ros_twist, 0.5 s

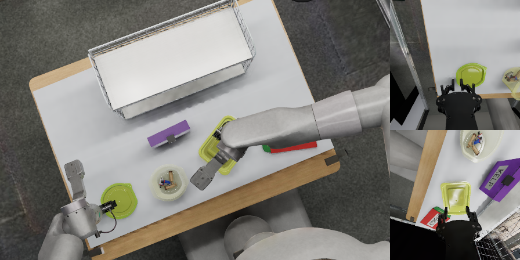R 304 -22 114, 0 1 -100, 87 50 0, 58. L 273 378 37, 0 0 -100, 3 -100 0, 18. Camera 285 88 1378, 7 -3 -100, -38 -92 0

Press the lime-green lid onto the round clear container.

right_twist: {linear: {x: 0.000, y: 0.000, z: 0.000}, angular: {x: 0.00, y: 0.00, z: 0.00}}
right_gripper: {position: 0.058}
left_twist: {linear: {x: -0.002, y: 0.003, z: -0.019}, angular: {x: 0.00, y: -0.01, z: 0.02}}
left_gripper: {position: 0.018}
